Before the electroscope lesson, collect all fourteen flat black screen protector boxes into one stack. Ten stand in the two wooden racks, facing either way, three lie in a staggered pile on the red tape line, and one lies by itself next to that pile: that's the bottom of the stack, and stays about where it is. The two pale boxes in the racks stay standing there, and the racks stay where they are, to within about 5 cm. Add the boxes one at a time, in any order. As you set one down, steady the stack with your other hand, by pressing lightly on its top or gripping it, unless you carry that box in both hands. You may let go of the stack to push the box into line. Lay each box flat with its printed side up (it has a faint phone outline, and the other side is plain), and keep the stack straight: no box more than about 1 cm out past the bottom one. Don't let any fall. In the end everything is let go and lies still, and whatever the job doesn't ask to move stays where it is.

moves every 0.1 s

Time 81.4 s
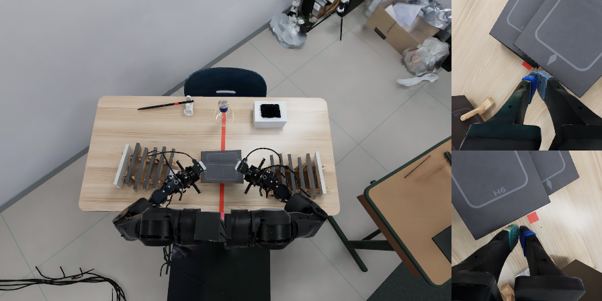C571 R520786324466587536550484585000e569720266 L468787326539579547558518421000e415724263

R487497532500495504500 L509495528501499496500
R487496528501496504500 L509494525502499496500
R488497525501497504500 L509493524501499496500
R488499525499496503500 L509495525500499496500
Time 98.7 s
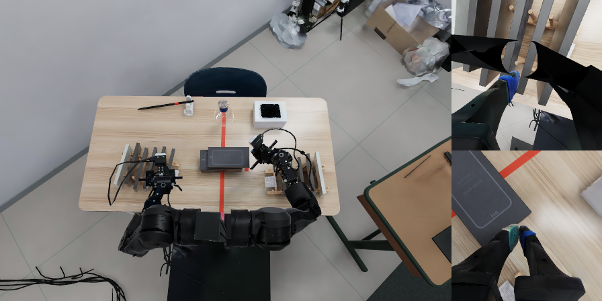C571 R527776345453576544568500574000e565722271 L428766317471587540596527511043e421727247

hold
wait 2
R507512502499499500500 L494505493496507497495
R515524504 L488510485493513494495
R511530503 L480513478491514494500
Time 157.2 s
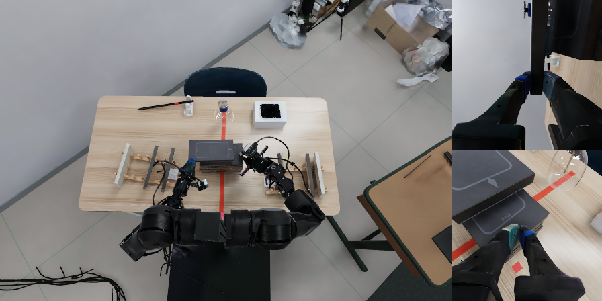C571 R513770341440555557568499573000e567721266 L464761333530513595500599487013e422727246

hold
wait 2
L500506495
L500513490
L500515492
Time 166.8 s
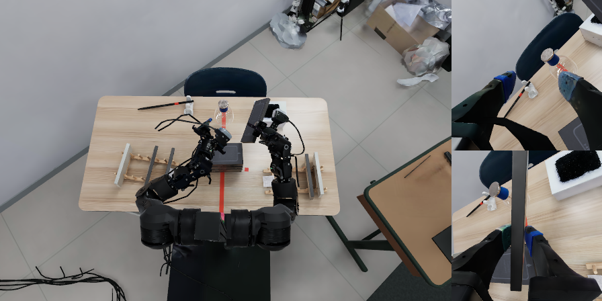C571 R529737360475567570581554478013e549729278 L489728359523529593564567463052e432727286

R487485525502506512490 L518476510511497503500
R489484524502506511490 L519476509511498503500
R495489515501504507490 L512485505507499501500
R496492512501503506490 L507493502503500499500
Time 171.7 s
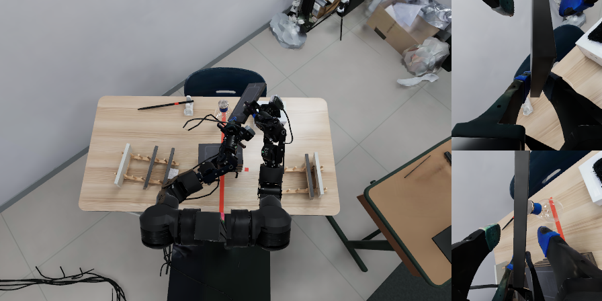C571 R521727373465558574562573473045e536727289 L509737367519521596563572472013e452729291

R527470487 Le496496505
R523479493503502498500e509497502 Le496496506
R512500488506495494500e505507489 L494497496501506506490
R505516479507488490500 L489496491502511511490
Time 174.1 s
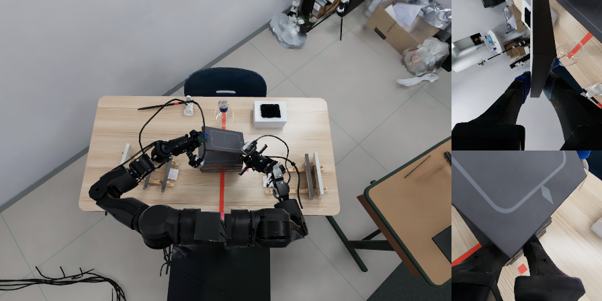C571 R511765340437555555567502574000e555731258 L481729345569553549443582492013e405698283

R506505500 L487496496502507507490
R508504503 L491502496501505505490
R505504502 L492506496502506505490
R505505501e511493505 L495507497501504503490e499504496
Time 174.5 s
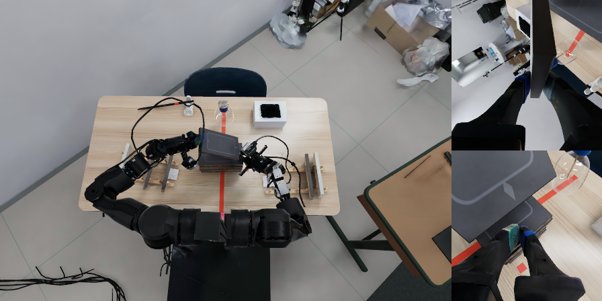C571 R512766340438555556567501574000e558729259 L477730343569558544435576500013e404696282

R504504501e512491506 L497508499e500507497
R506505500 L500510498
R506504500 L502511496
R506505500 L502510497
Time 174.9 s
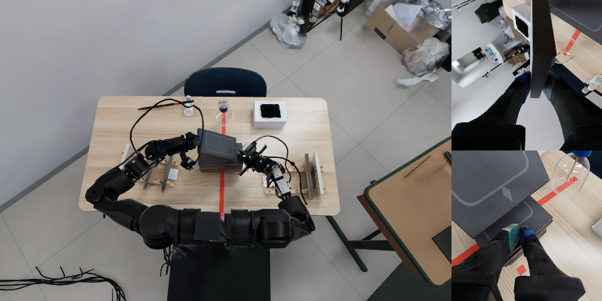C571 R511766340437554556567501574000e560728260 L476732343568558545435576501013e404697281

R506505500 L502509497498501499490
R506505500e508494503 L502507497
R506505499e508494503 L502503498
R506505499 L503502498
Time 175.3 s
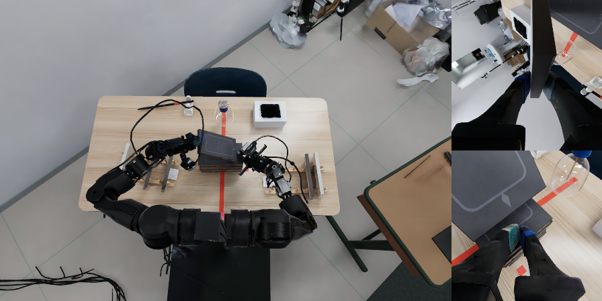C571 R511766341437554556567501574000e561727261 L476734343568559544434576500013e404698281

R506504499 L502502498
R506504499 L502502498
R506504499 L502501499
R504504499
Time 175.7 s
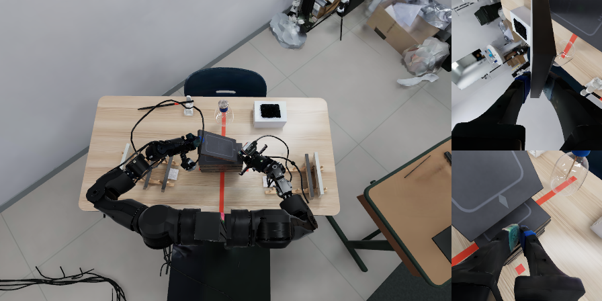C571 R512766341438555556567500574000e562726261 L476734343568559543435576500013e404698281

R503503499
R502502500
R502502500
R501502500
R501502500
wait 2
L500506500
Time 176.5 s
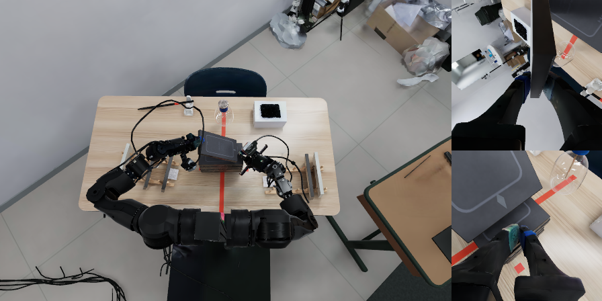C571 R512767341438555556567500574000e562726262 L477734343569558543435576500013e404698281

L500511500501501499490
L500513499
L499513499
L500509500
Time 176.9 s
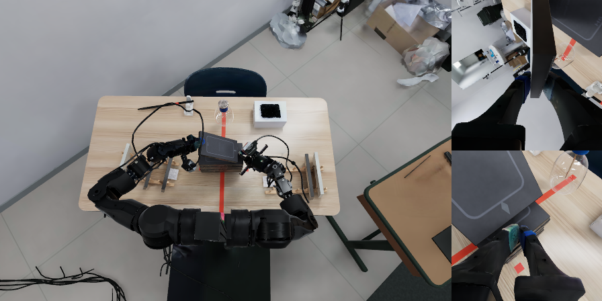C571 R512767341438555556567500574000e562726262 L477738343570557543436577501013e404699281

Re506495503 L500507500
Re506495503 L496507500500500501518e501507496
L493510500500500501518e500507494
L491515499499499500530
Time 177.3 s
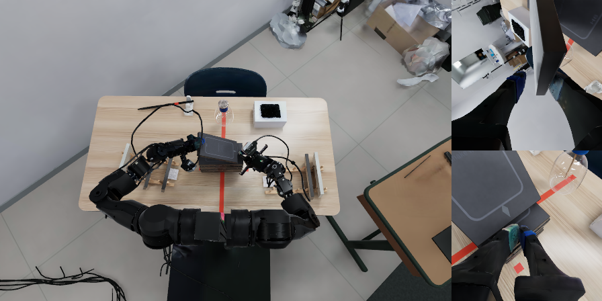C571 R512767341439556556567500574000e563725262 L476741343570557543436577502032e405701281

L492518497499500500518
L492519498499500501525
L492520498498500502517
L495520498499500501525
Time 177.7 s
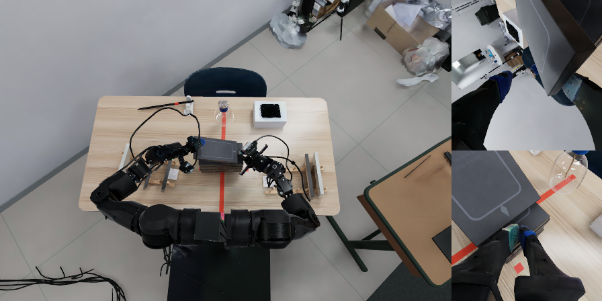C571 R513767341439556556567500574000e564725262 L473747343570557543436577501064e405703280

L497520498499500501517
Re505496502 L497524498499500501512
Re505495503 L496526498
L496529497
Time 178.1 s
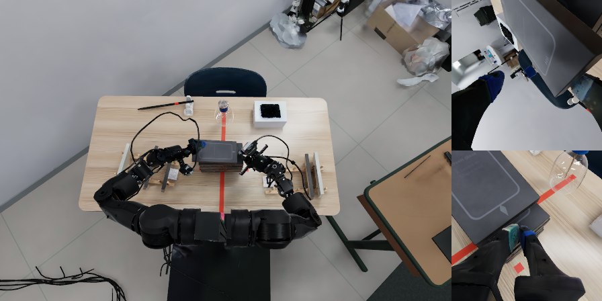C571 R513767341439556556567500574000e564724263 L472755343570557543436577501080e406706280

L497529497e507516498
L499529498e509518498
L501529497
L489520496
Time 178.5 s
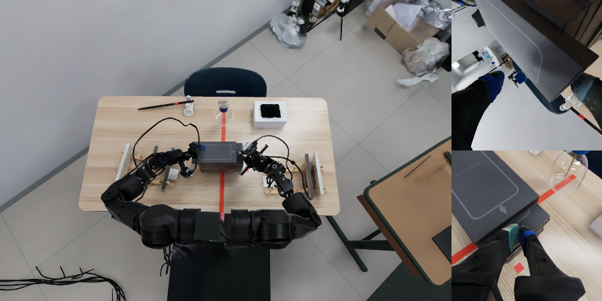C571 R513767341439556556567500574000e565724263 L471765343570557543437577502080e409710279

L476509498
R500487500501500501500 L469504499
R500474501 L469502500
R512472498501503501500 L480491500497496500500
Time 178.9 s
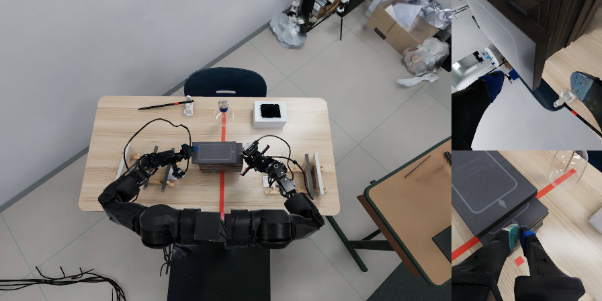C571 R515765340441559555568500573000e567722262 L462766343570557542437577500080e407709278

R521472496502506502500 L488481501494493498500
R524480494501506501500 L494478501495494497500
R521486491500507501540 L496484501495494497500
R524491488499510500540 L496488501493492497500
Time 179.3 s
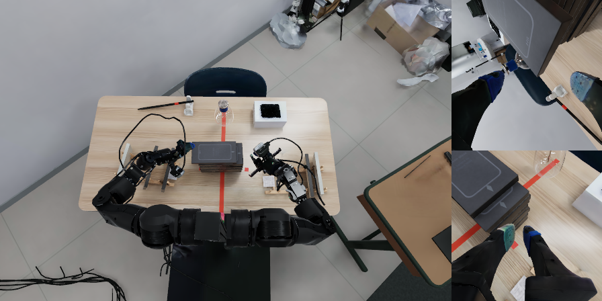C571 R527761336450563560577500564020e573715256 L460760343569558544441580487080e405706276

R526495485498511499534 L497489501492492496500
R513493492500506501515 L497492501495495497500
R512492493501505501500 L497492501495495497460
R520492490501509501500 L498490500492493497460
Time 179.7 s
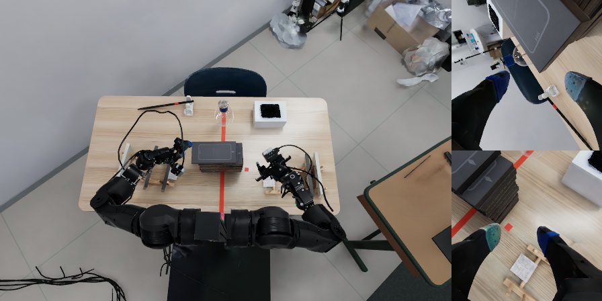C571 R537762330460567562584500554044e577708251 L460757343568558544448581473057e404705275

R528495487500511499500 L498488500492491496460
R513494493501506501500 L498491501496495498460
R512494494502505501500 L497493500495495498465
R519494492503508501500 L497492500493493496482
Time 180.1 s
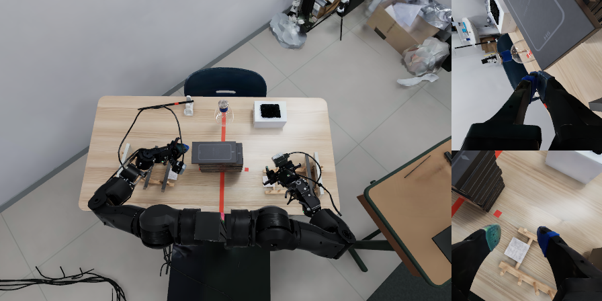C571 R547763325470570565590498544044e580700247 L460754343567559545455581462000e403703274

R527496488502511499500 L498489501492491495500
R513495493502506500500 L497494500495495498500
R513495494503505501500e499493489 L498495500495495498500
R520495493504508501500e497496483 L497496500493493497500
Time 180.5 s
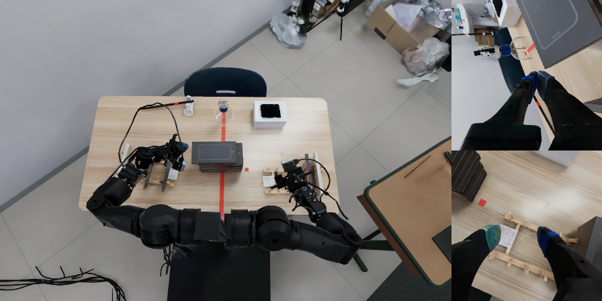C571 R557764320480571568594494534044e581694244 L460751343566559546464579450000e403703274

R528498489504511500500 L498494500492492495500e500503495
R518498492503508501500 L498497499495495497500e500503496
R519497493504508500500 L500500497494495497500
R524496492505510500500 L501503496491493496500
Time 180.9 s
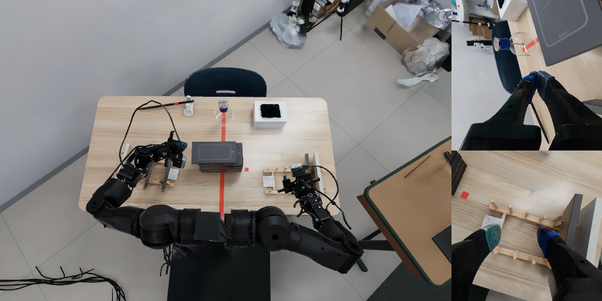C571 R567765315490571570597490523044e579693238 L459750344564560548473576440000e403703273

R531498487505512499500 L500501498490492495500
R518496494505507500500e489508481 L500500498494496497500
R516496495505507500500e489510482 L501500498495496497500
R518495496505508501500 L500502499494495496500
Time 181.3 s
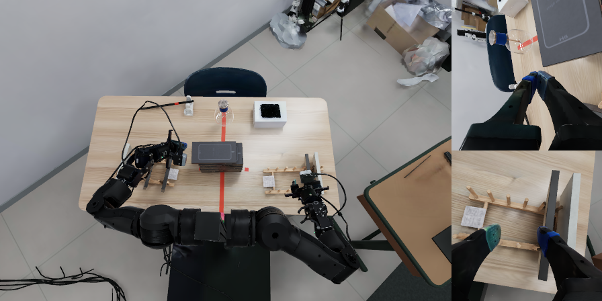C571 R577766310501570571598486513044e576694232 L459750344564561547483571432000e403704272

R521495496505508500500 L501502498494495496500
R515496496505506501500 L501502498495496497500
R511496497505505501500e489510487 L500502498496496498500
R506495500505504502500e489512488 L500501499497498499500e499495503
